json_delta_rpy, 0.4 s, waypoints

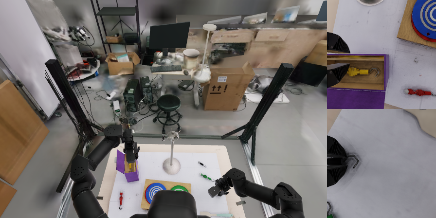R 349 -345 15, 0 0 -100, 84 54 0, 13. L 496 245 207, -1 0 -100, -19 98 0, 18. Camera -75 20 1256, 71 2 -71, 2 -100 -1

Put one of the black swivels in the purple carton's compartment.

{"right": {"position": {"x": -0.4, "y": 4.2, "z": 30.9}, "rotation": {"roll": 0.0, "pitch": 0.1, "yaw": 0.1}, "grip": 0.00}, "left": {"position": {"x": -5.2, "y": -26.2, "z": 25.6}, "rotation": {"roll": -4.8, "pitch": 2.4, "yaw": 2.2}, "grip": 0.20}}
